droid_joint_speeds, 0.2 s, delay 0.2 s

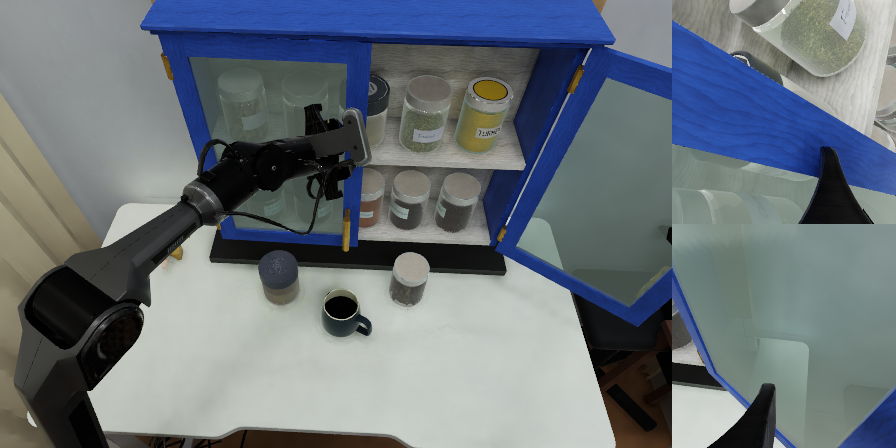R joints -60 93 -68 67 58 -101, 343 -539 425, 87 7 -49, 11 -99 4, 99. L joints -29 106 -96 -17 22 71, 474 0 452, 68 -56 -47, -69 -26 -68, 41. Camera -90 4 965, 62 2 -79, 4 -100 0

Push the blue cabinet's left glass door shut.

[0.07, 0.05, -0.01, 0.03, -0.07, -0.01, 0.01, 0.01, 0.03, -0.05, -0.01, 0.02, 0.01, 0.60]
